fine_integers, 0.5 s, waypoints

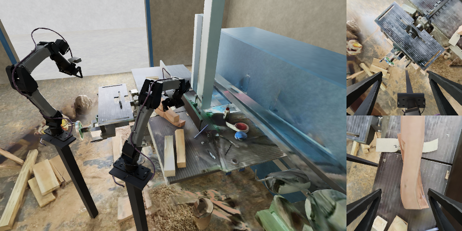R 467 -264 125, 17 42 -89, 86 -50 -7, 90. L 272 339 316, 48 0 -88, 2 -100 1, 90. Camera -468 -782 832, 72 38 -58, 47 -88 0
46745,-26384,12479,-24382,-13758,-5221,8960,27171,33853,31626,30399,291,7750,8960

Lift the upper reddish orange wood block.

48363,-24683,7137,-24275,-14083,-6382,8960,27170,33853,31628,30399,291,7750,8960
